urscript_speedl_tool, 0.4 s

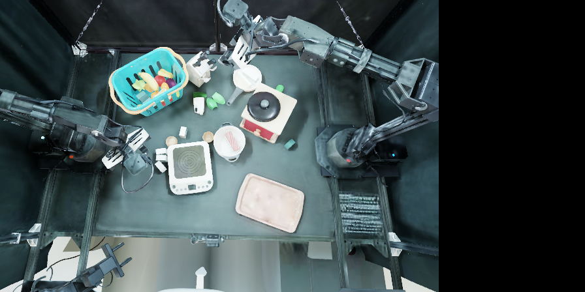R 15 601 460, -60 72 35, -51 -1 -86, 62. L -267 776 171, 20 95 -23, 74 1 68, 35. Camera 876, -1 96 27, 100 1 0

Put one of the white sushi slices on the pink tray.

speedl(in_tool([0.054, -0.035, -0.064, 0.03, 0.05, 0.02]), a=5) # right
rq_move(2) # right
speedl(in_tool([-0.001, 0.000, 0.001, 0.00, 0.00, 0.00]), a=5) # left
rq_move(114) # left
